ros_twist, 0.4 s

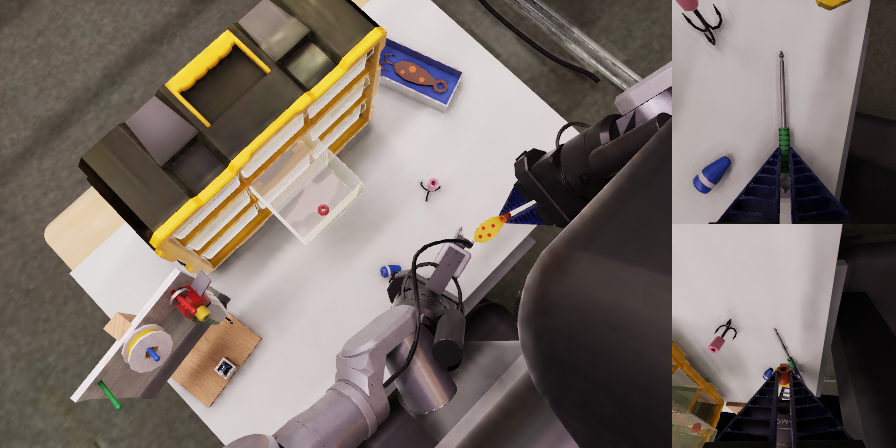R 127 -240 116, 16 33 -93, -99 8 -15, 13. L 134 -100 16, 12 -50 -86, -97 -24 1, 10. Camera 178 82 1016, 14 -14 -98, -71 -71 0

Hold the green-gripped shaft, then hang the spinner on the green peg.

right_twist: {linear: {x: 0.000, y: 0.000, z: 0.000}, angular: {x: 0.00, y: 0.00, z: 0.00}}
right_gripper: {position: 0.000}
left_twist: {linear: {x: -0.017, y: 0.005, z: 0.080}, angular: {x: -0.24, y: 0.13, z: 0.09}}
left_gripper: {position: 0.000}
